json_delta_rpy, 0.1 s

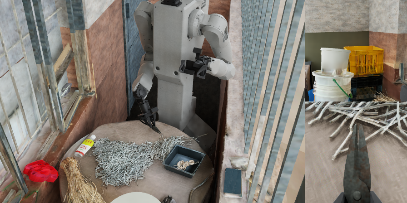R 310 -2 52, 24 56 -80, 91 -41 -2, 24. L 363 226 508, 97 0 23, 0 -100 0, 89. Camera 1737 765 1336, -73 -39 -56, -47 88 0

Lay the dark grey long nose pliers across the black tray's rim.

{"right": {"position": {"x": 12.6, "y": 21.1, "z": 9.6}, "rotation": {"roll": -0.1, "pitch": -0.1, "yaw": 4.9}, "grip": 0.00}}
